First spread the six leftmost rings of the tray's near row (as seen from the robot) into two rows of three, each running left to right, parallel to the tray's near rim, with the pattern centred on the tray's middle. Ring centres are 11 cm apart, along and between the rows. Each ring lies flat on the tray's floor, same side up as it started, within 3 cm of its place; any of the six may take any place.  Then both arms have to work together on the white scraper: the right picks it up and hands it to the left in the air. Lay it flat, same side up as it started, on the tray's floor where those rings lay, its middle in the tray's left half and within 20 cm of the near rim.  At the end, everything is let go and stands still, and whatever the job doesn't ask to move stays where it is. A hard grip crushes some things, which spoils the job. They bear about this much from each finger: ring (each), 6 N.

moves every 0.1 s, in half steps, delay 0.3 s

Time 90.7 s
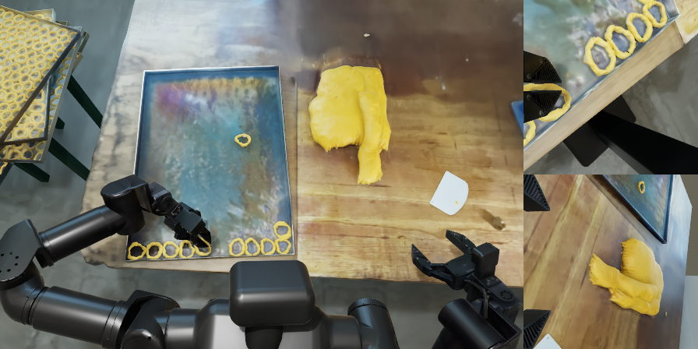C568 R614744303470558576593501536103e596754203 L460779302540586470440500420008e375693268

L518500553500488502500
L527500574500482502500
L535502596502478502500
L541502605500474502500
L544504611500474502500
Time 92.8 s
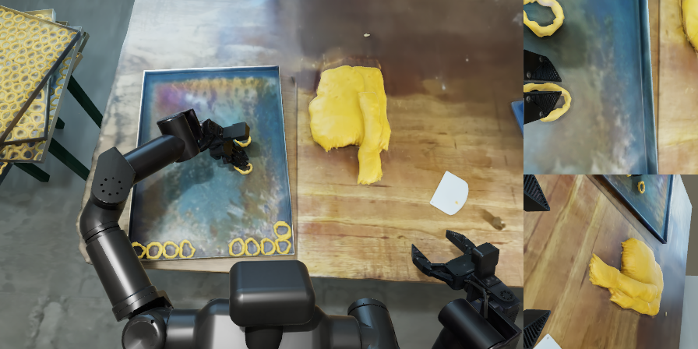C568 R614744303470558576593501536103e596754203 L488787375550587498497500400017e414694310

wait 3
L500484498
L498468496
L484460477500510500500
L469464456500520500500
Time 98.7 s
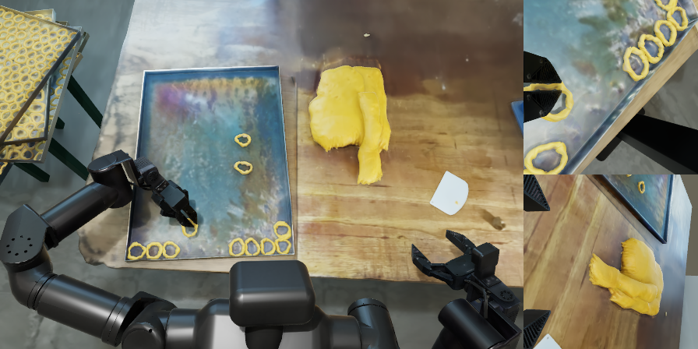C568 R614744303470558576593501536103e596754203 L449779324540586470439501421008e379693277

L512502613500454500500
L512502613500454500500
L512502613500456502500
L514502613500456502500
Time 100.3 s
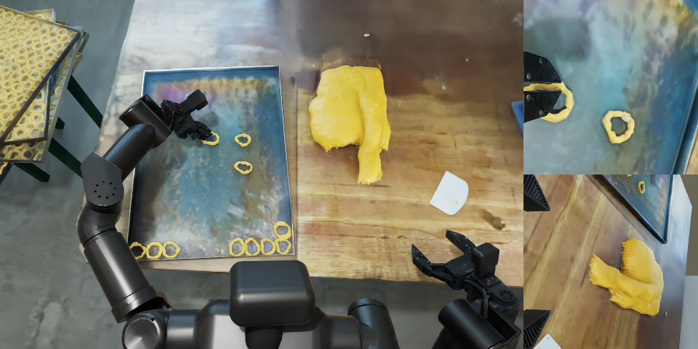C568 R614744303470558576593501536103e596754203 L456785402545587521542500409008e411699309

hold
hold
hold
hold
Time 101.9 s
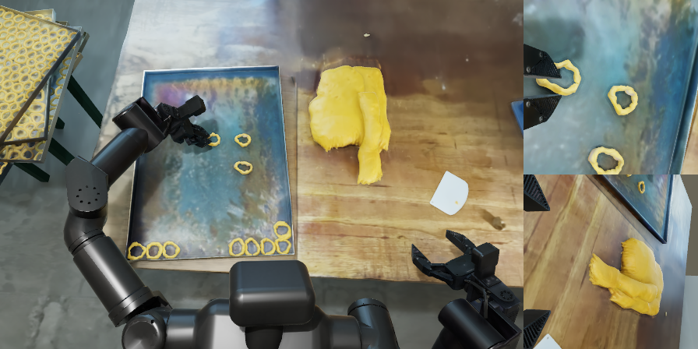C568 R614744303470558576593501536103e596754203 L454780387548587513526500403019e401694301

L470496384500534498500
L470496384500532498500
L472494386500532498500
L470496386500532498500
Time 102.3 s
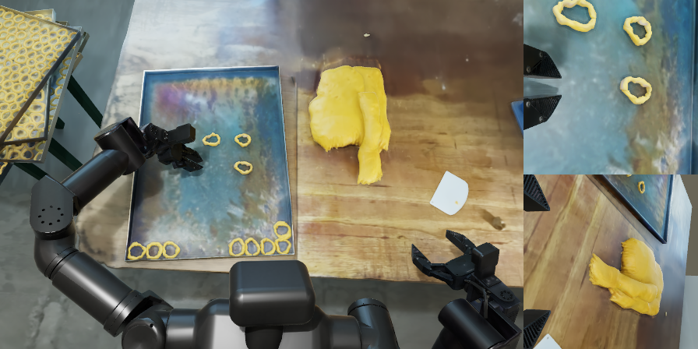C568 R614744303470558576593501536103e596754203 L448780363550587500500500400019e387693288

L472496386502532498500
L472496384502532498500
L474496384500532498500
L476496387500532498500
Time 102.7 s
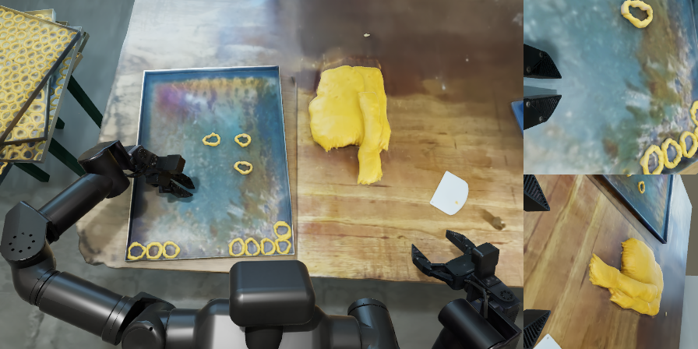C568 R614744303470558576593501536103e596754203 L442780339548587487474500403019e378695274

L476496387500532498500
L479504401500524498500
L484512417500518498500
L490516441500510498500
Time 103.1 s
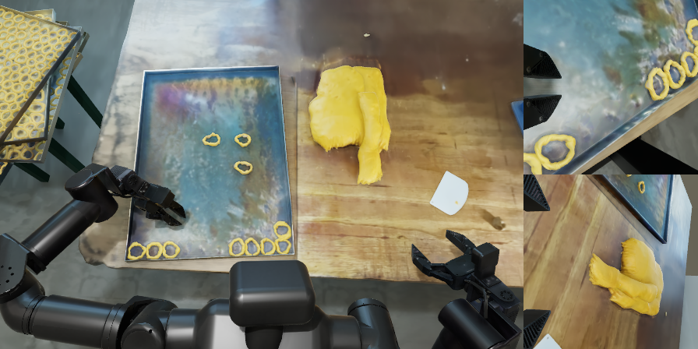C568 R614744303470558576593501536103e596754203 L437779315543587475450499413019e372700258

L495518460
L499510480
L501502492
hold
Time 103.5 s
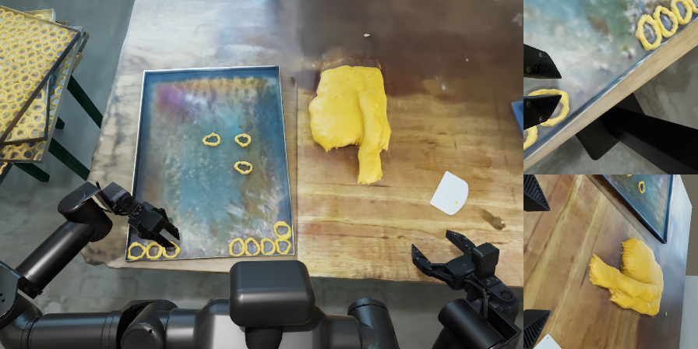C568 R614744303470558576593501536103e596754203 L434782303541587472443500418019e370704248

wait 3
L502508498
L502518498
L500522498
L498522498
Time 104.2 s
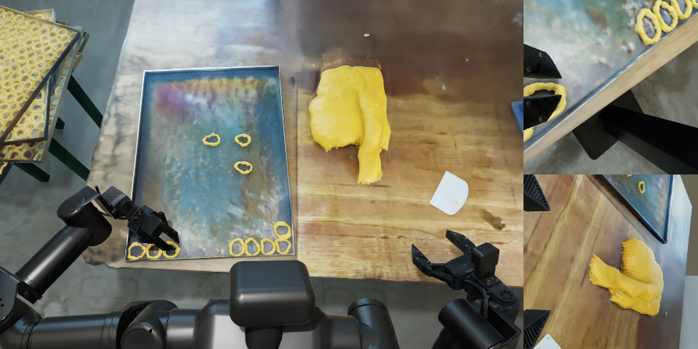C568 R614744303470558576593501536103e596754203 L434783302542587472444500417019e370705247

L498514500500500500489
L500506500500500500489
L500502502500498500492
hold
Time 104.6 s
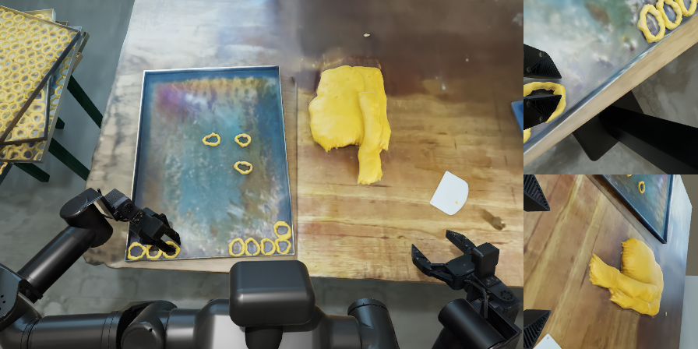C568 R614744303470558576593501536103e596754203 L434786301542586472443501418017e370705247

hold
hold
L498496502
L498488502
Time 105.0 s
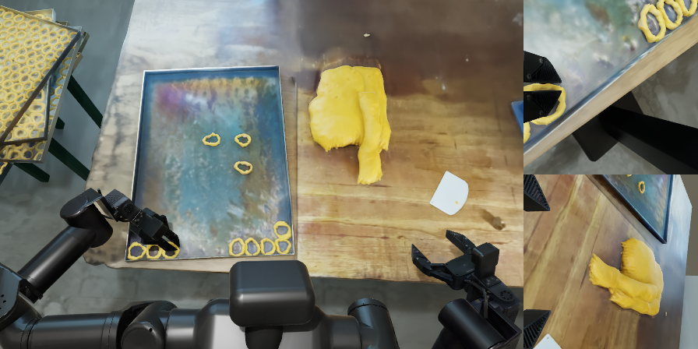C568 R614744303470558576593501536103e596754203 L434786301542586472444501417009e370705247

L500472506
L505460510
L505466512
L505476512
L503488508
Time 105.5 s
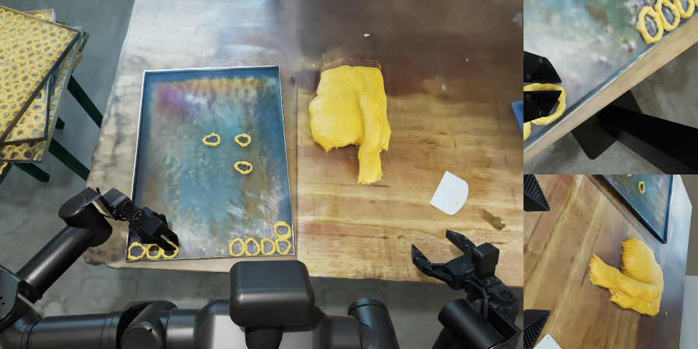C568 R614744303470558576593501536103e596754203 L434782301542586471444500417008e370705247

L502494504
hold
hold
hold
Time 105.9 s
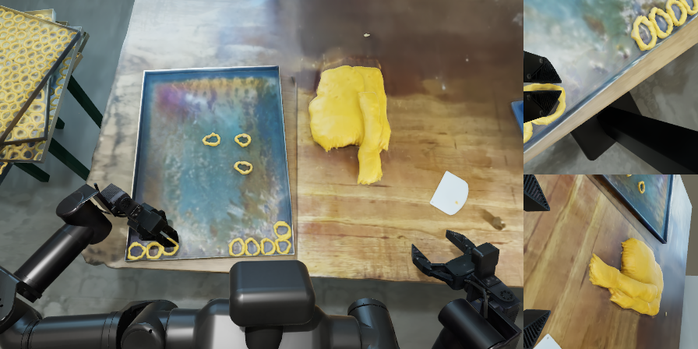C568 R614744303470558576593501536103e596754203 L435780303542586472444500417008e370704247

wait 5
L503500512500498500500
L508500524500494500500
L518502553500486502500
L525502574500480502500
L533500594500476502500
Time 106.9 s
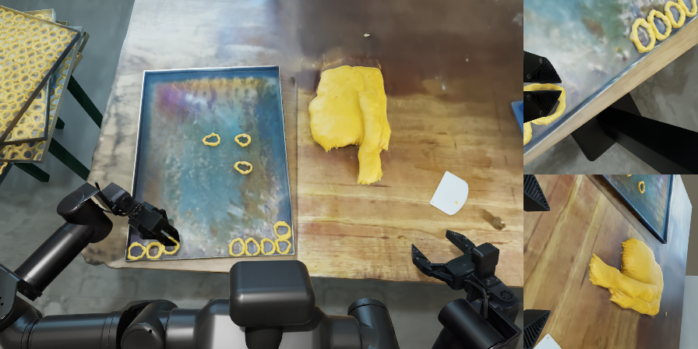C568 R614744303470558576593501536103e596754203 L436779305543586473446501416008e371703250

L536500608500472500500
L538502614500470502500
L538504612500470502500
L540504610500472502500
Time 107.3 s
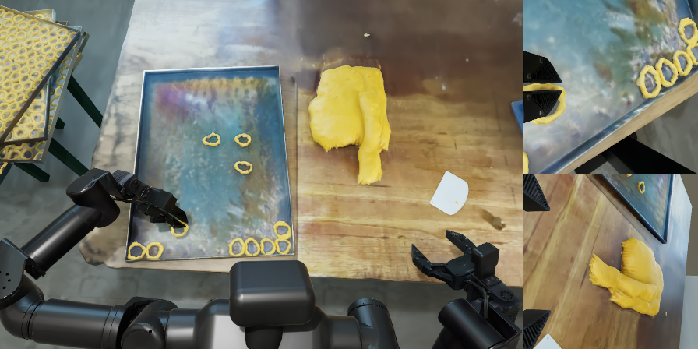C568 R614744303470558576593501536103e596754203 L443779324548586481462501407008e374698263

L538506612500472502500
L540504614500472502500
L540504612500470502500
L537508602500474502500
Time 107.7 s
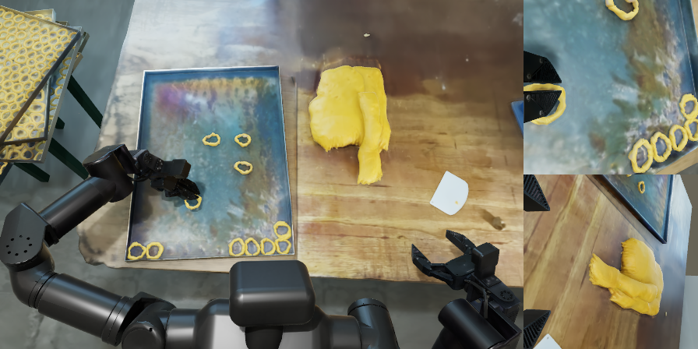C568 R614744303470558576593501536103e596754203 L451778347550586493484501401008e381693280

L534512592500476502500
L525526564500484502500
L517538541500492500500
L508542524
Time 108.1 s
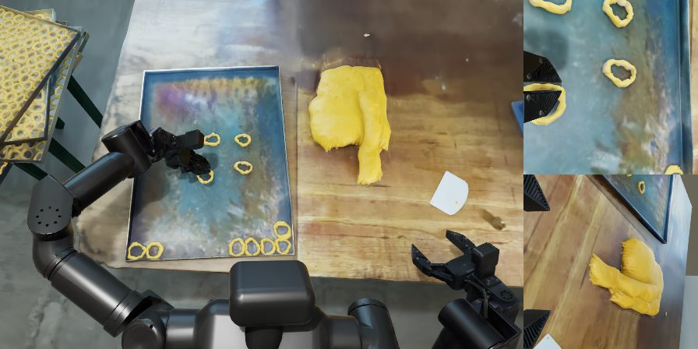C568 R614744303470558576593501536103e596754203 L459779369550586503505501400008e391692293

L503538514
L500522506498500500512
L498510502500500500512
L500502502500500500509
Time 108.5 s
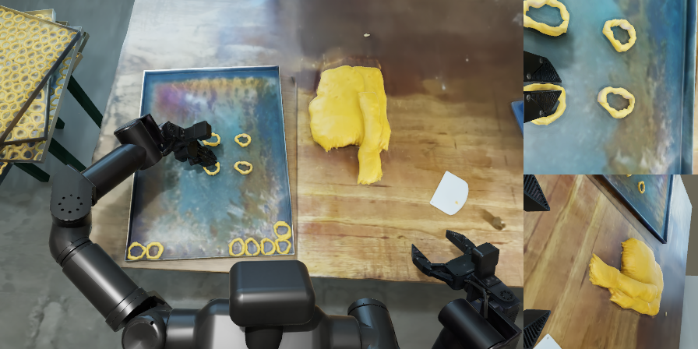C568 R614744303470558576593501536103e596754203 L461785375550586505508501400008e397695299

hold
hold
L496502500
hold
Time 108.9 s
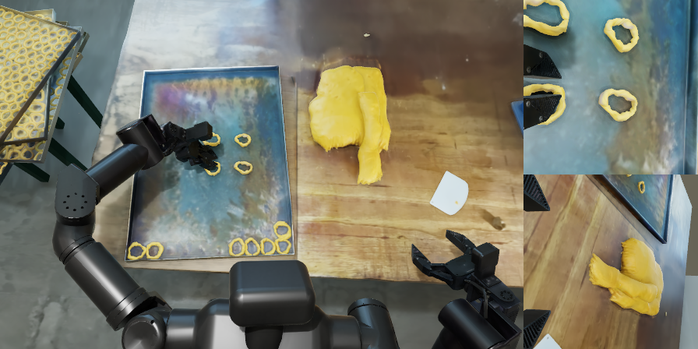C568 R614744303470558576593501536103e596754203 L462786375550586504508500400019e398695300

hold
L498488500
L498474498
L487464479
L477460461502504500500
L455474431502508500500
L441488408500510500500
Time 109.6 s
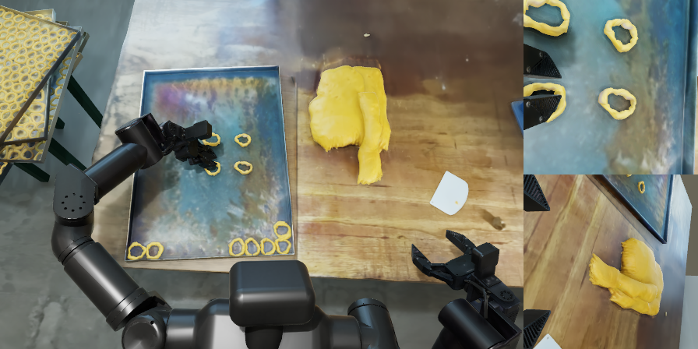C568 R614744303470558576593501536103e596754203 L461783373550586504508500400020e395694297

L434494392500510500500
L434492390502510498500
L436492386502510496500
L434494388500508498500
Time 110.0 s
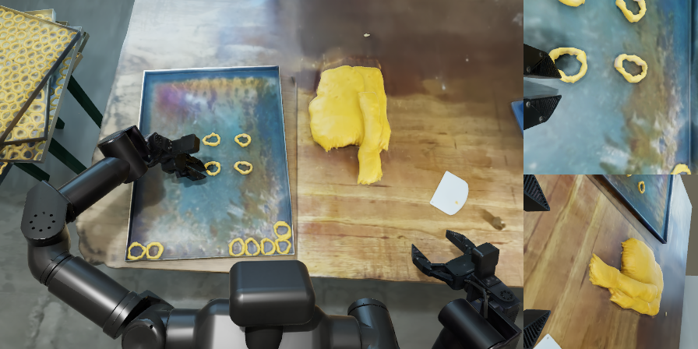C568 R614744303470558576593501536103e596754203 L450781356549587500500500400020e383693283

L436492388500508498500
L438492390502508496500
L440494392502508496500
L438496392502508498500
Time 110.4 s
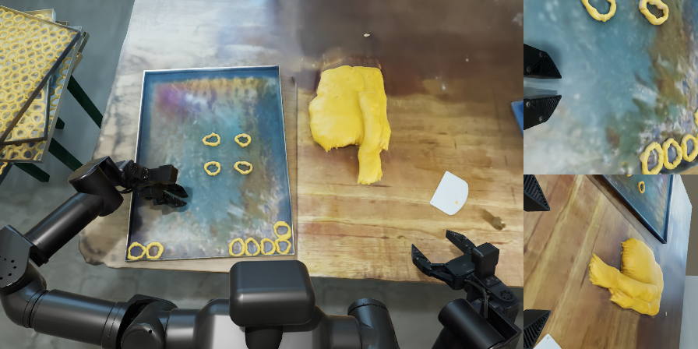C568 R614744303470558576593501536103e596754203 L436780332549587495492499400020e373700259

L448502409502506498500
L457514423
L472518446
L484518465
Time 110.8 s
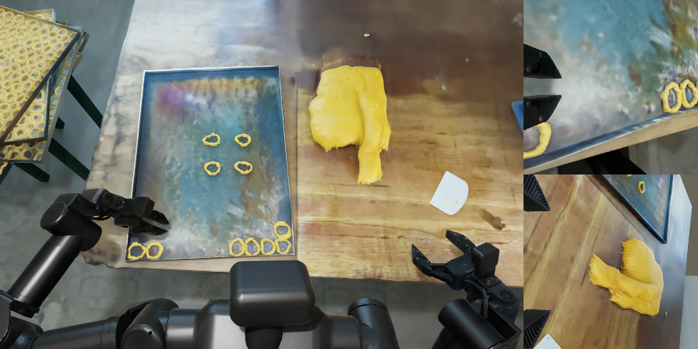C568 R614744303470558576593501536103e596754203 L423780310549587492484500401020e371709235

L493508484
L498502494
hold
hold
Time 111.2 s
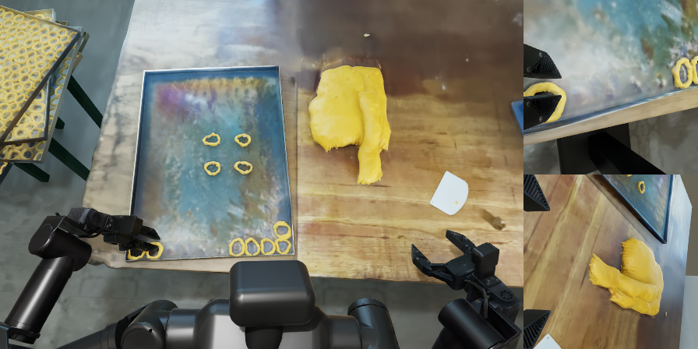C568 R614744303470558576593501536103e596754203 L419783303549587493485500401020e373712224

L506508500500502500500
L512514499
L510520499
L504522500
L502514498500502500489
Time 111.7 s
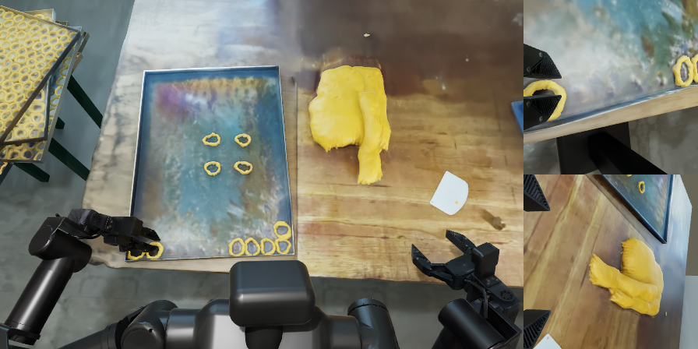C568 R614744303470558576593501536103e596754203 L420784303550587492484500401020e373712224

L500506498500502500489
L500502502500500500492
hold
hold
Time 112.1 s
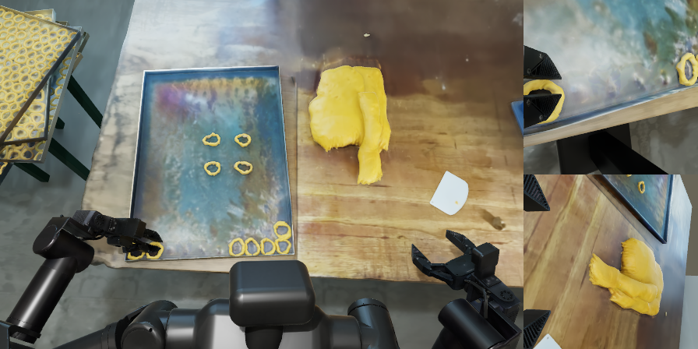C568 R614744303470558576593501536103e596754203 L421786302550586492483501401011e373712225

hold
L500494500
L500488500
L502472504
L503460510
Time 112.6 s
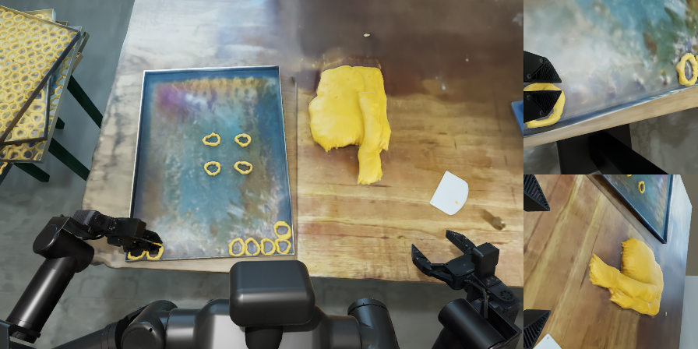C568 R614744303470558576593501536103e596754203 L420786302550587492484500401009e373712225

L503466514
L503476514
L503486508
L502492504
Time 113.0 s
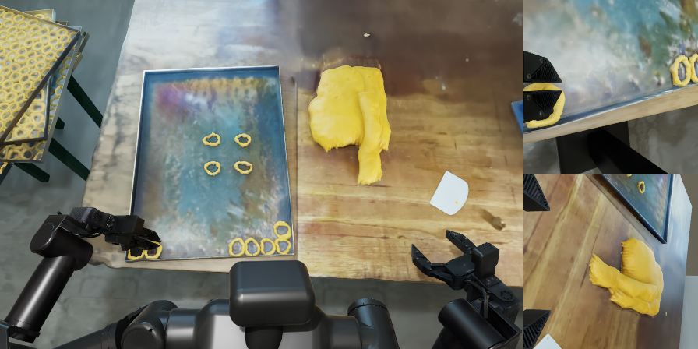C568 R614744303470558576593501536103e596754203 L420781303549586492484500401009e373712225

L502496502
L502496502
L502496502
L502496502
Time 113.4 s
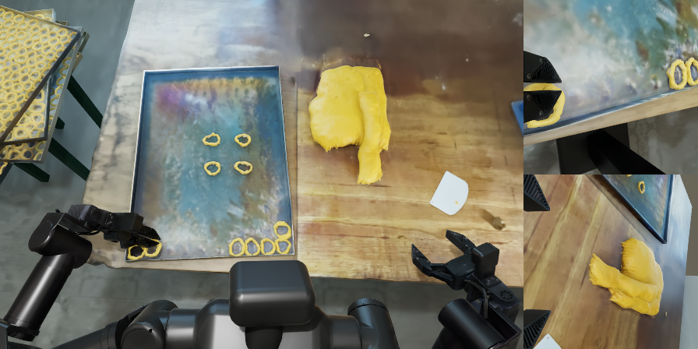C568 R614744303470558576593501536103e596754203 L420780304549587492484500401009e373711226

L502498502
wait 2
L503498514500498500500
L504498528500494500500
L504500562500486500500
L506502588500480500500
L508502612500476502500
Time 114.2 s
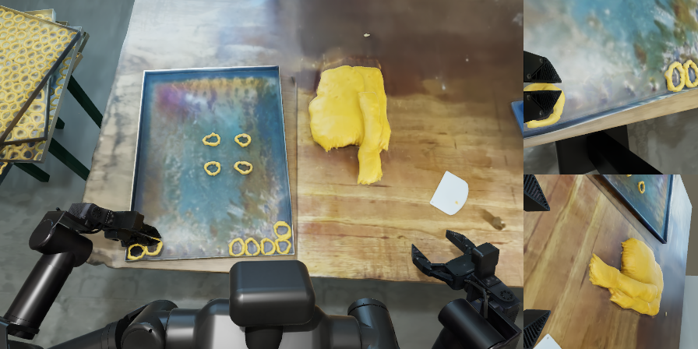C568 R614744303470558576593501536103e596754203 L421779307550586493485500401009e372710230

L511500624500474502500
L509500628500474502500
L509502628500474502500
L507502630500472504500
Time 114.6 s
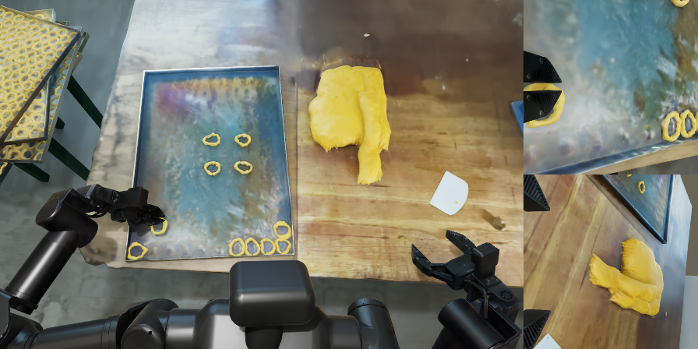C568 R614744303470558576593501536103e596754203 L424779328551586502504500400009e371705245

L509504628498472504500
L509506626498474504500
L509506628498474504500
L511506628498472502500
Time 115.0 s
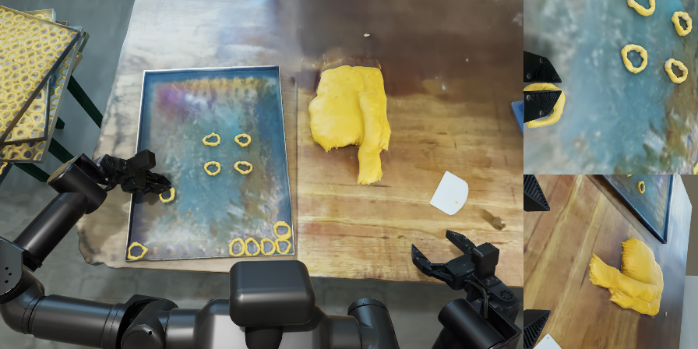C568 R614744303470558576593501536103e596754203 L426778355550586513525500403009e375696267

L513508627500472502500
L510512620500474502500
L510514610498476502500
L507528578498484502500
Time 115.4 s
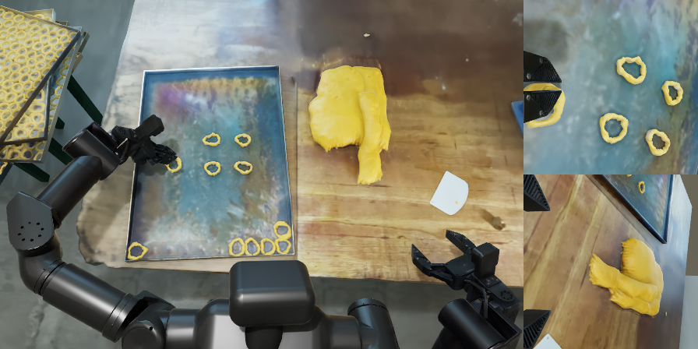C568 R614744303470558576593501536103e596754203 L428778382546586523545500411009e386692287

L508540552500492502500
L502546526
L501540514
L500524506498500500512
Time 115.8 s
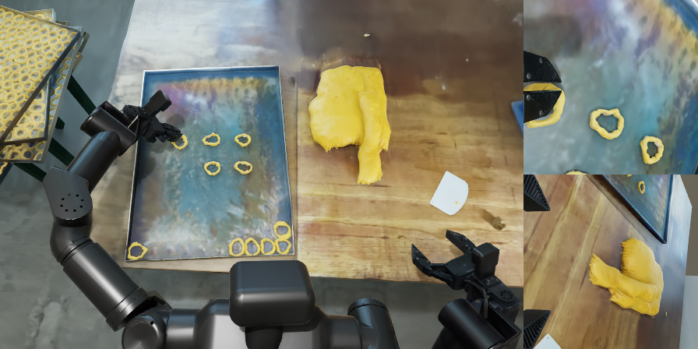C568 R614744303470558576593501536103e596754203 L430781399542586529555501417009e398695300

L498512502498500500512
L498504500500500500509
hold
hold
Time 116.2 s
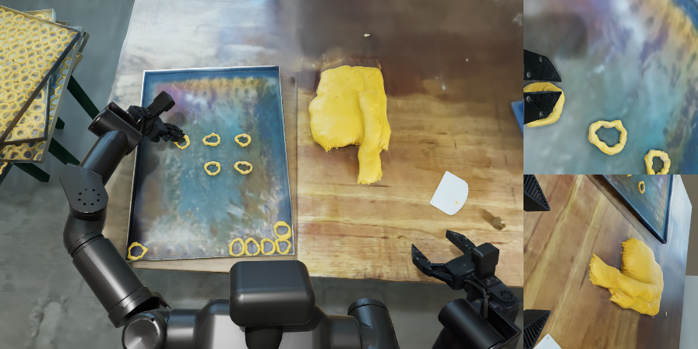C568 R614744303470558576593501536103e596754203 L430786401542586528555500417017e402699303

L496502500
L496502500
hold
hold
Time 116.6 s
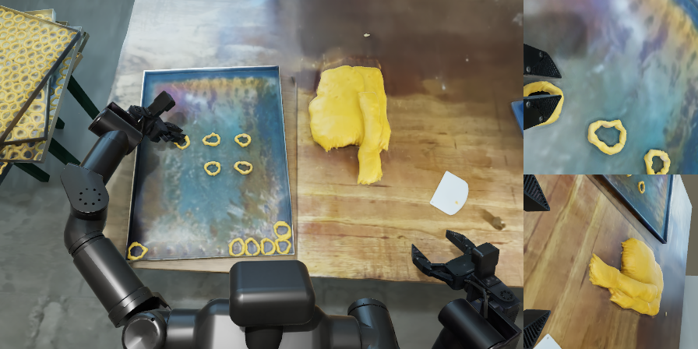C568 R614744303470558576593501536103e596754203 L430787401542586528555500417020e402698303

hold
L498486500
L498472498
L496462476500508500500
L493462456500514502500
L481474425500524502500
L477486401500532502500
L472496388500532502500
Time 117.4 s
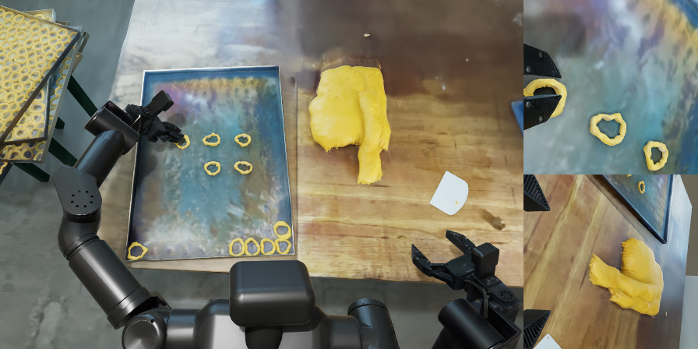C568 R614744303470558576593501536103e596754203 L429781397542587526551501414020e397696299

L474494384500534502500
L474494384500536502500
L474494386500534500500
L476494383500534500500
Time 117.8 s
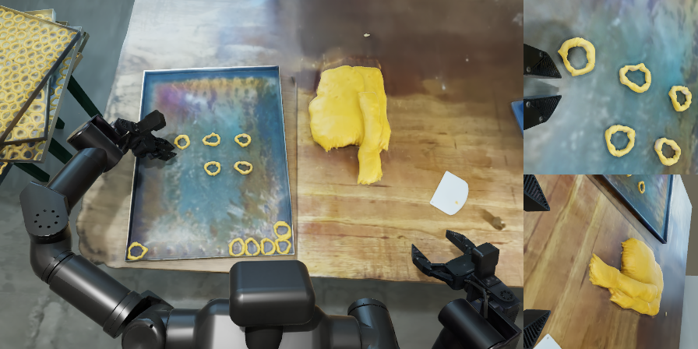C568 R614744303470558576593501536103e596754203 L424780375545588514528501404020e385693285

L476494383500534502500
L476494385500534502500
L478494387500534500500
L478496387500534500500
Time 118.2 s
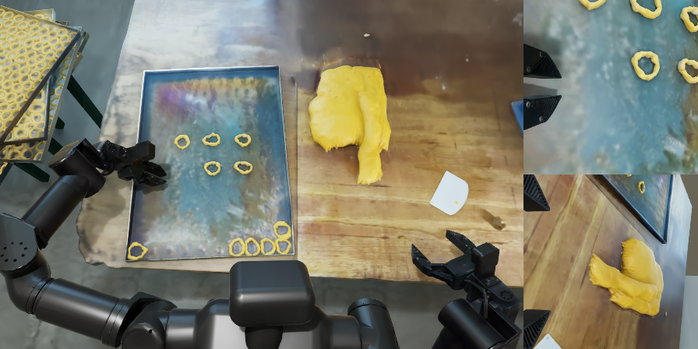C568 R614744303470558576593501536103e596754203 L419780350545589502501501400020e375696268

L476498387500534500500
L476496389500534500500
L476496389500534502500
L481504403502526502500
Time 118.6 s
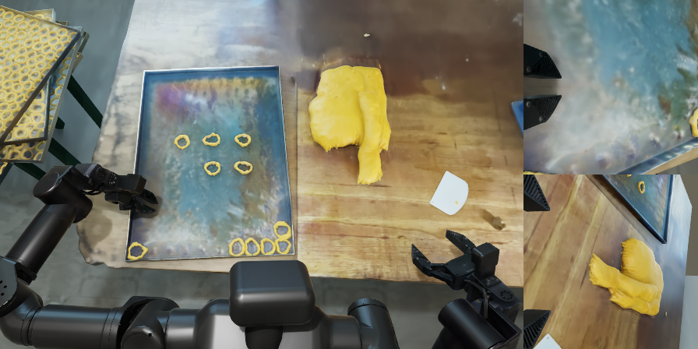C568 R614744303470558576593501536103e596754203 L414780326542590489474500403020e371703251

L484512417502518500500
L490516439500510500500
L493518460
L499510480e501494488
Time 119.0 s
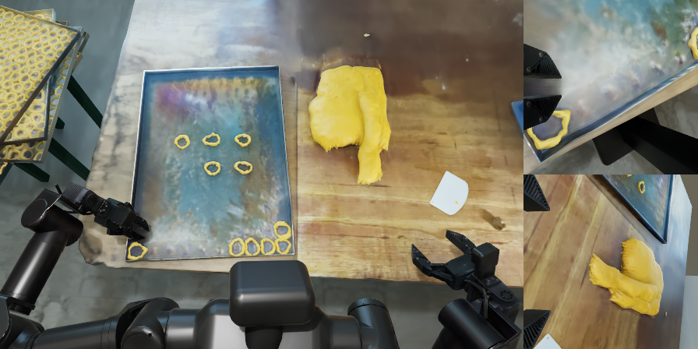C568 R614744303470558576593501536103e596754203 L409781306538591482455501411020e371709237

L499504492e498490500
hold
hold
hold
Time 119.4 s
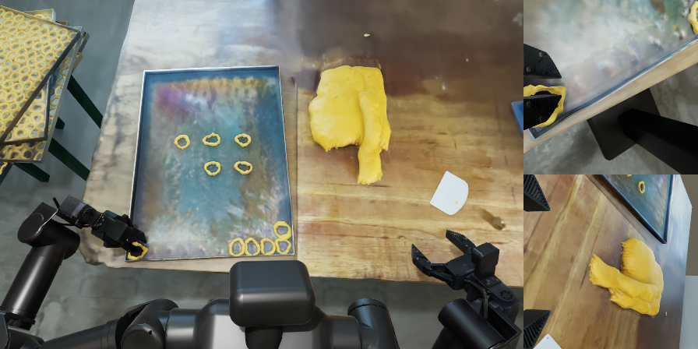C568 R614744303470558576593501536103e596754203 L408783301538591482454501411020e371710231

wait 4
L502508500
L502516498
L500522494
L498522494
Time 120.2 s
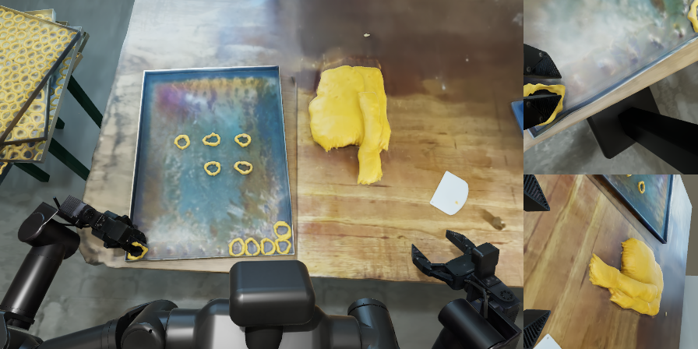C568 R614744303470558576593501536103e596754203 L409783301538591482454501411020e371710232

L498514496498500500486
L498506498498500500486
L498502500498500500491
hold
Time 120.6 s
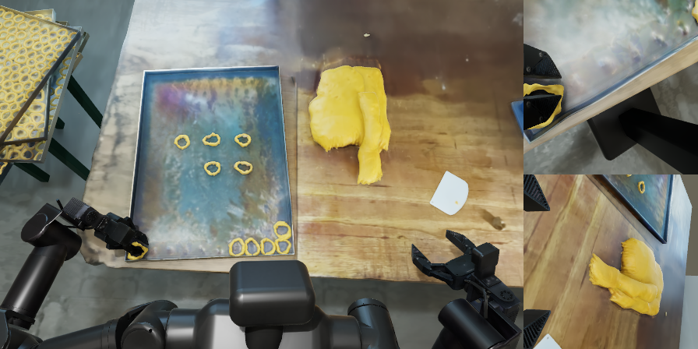C568 R614744303470558576593501536103e596754203 L409787300538591481454501411016e371710232

hold
hold
L498494498
L498486498
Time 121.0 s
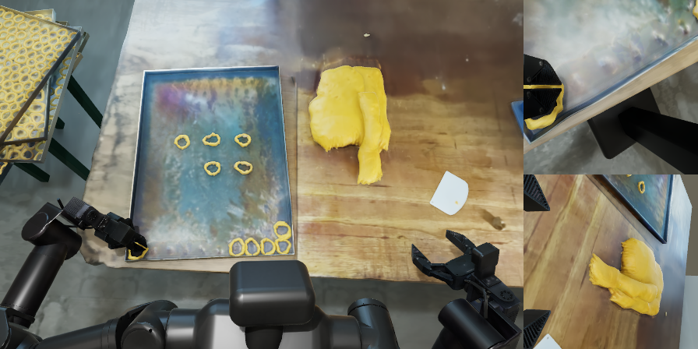C568 R614744303470558576593501536103e596754203 L409787300538591481454500411003e371709233

L502472506
L505462510
L505468512
L503478512e498486504
L503488508e498486504
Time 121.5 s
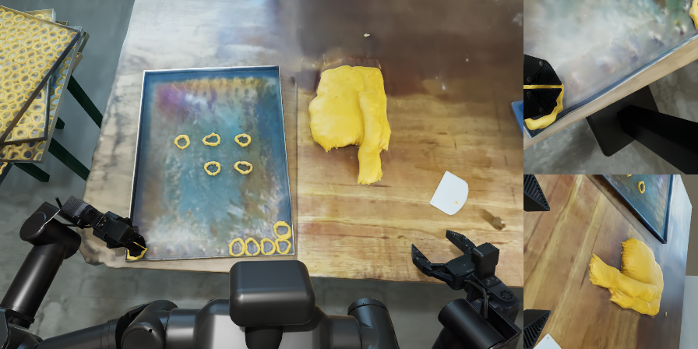C568 R614744303470558576593501536103e596754203 L409782301537590479453499411003e371709233

hold
hold
hold
hold
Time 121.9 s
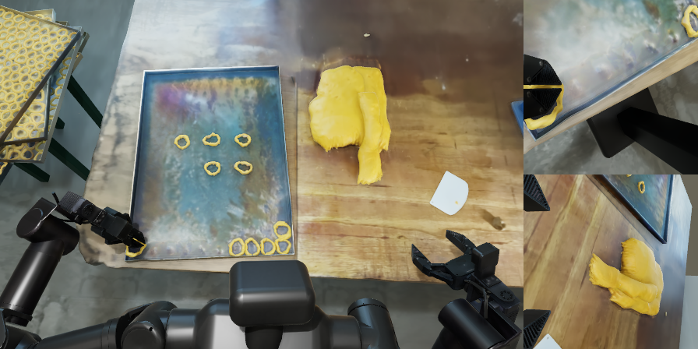C568 R614744303470558576593501536103e596754203 L409780302537591480454500411003e371708233

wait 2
L505500512500496500500
L508500524500492500500
L517498549500486500500
L525500572500478500500
L531498596500472500500
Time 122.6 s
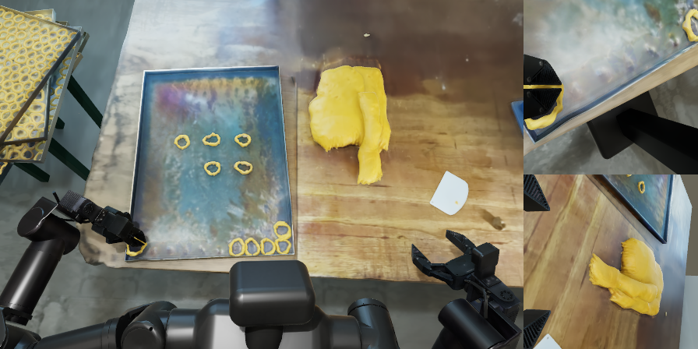C568 R614744303470558576593501536103e596754203 L410780304538591481456500410003e371707236

L536498608500470500500
L536498614500470502500
L536500612500468502500
L536500612500468502500
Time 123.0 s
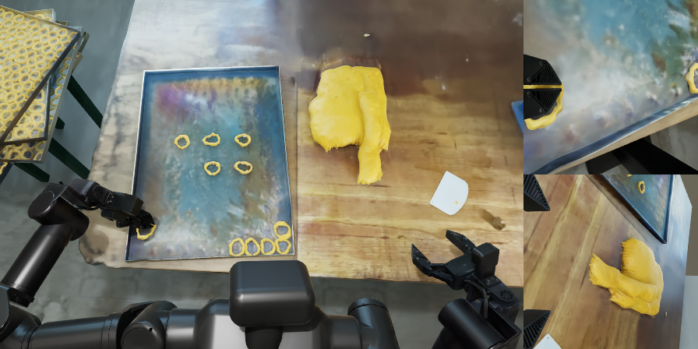C568 R614744303470558576593501536103e596754203 L417779323542590490476500403003e371703248

L536500610500468502500
L538502612500468502500
L538500612498470502500
L535504602498472502500
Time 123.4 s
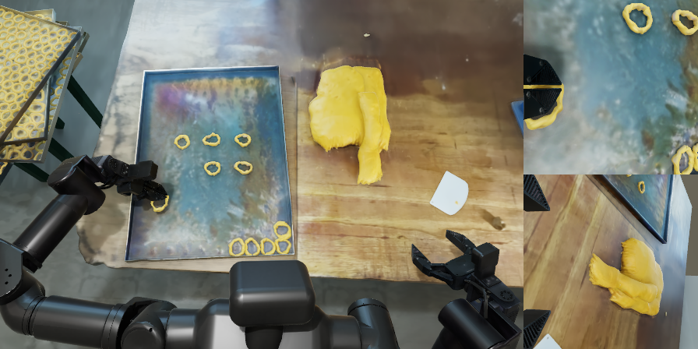C568 R614744303470558576593501536103e596754203 L424779347544590501502500400003e374697266

L533508594500474502500
L523524567500484502500
L515534543500492502500
L506538522
